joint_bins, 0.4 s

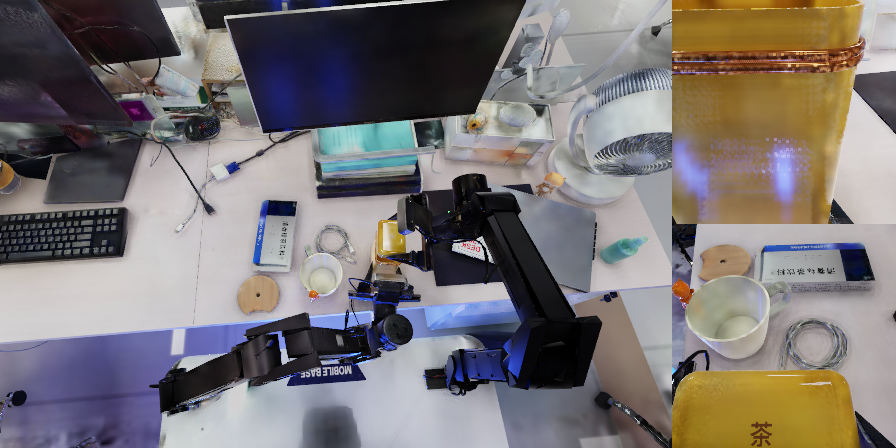R joints -1 86 65 -61 -56 -80, 280 -171 169, 8 83 -56, 99 -12 -3, 83. L joints -79 142 76 52 -71 -10, 254 -162 39, 98 -12 -13, -13 -99 -3, 59. Camera 3 -45 890, 40 -1 -91, -6 -100 -2

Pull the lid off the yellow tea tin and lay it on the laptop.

112 133 136 105 127 103 199 128 129 128 129 128 128 130
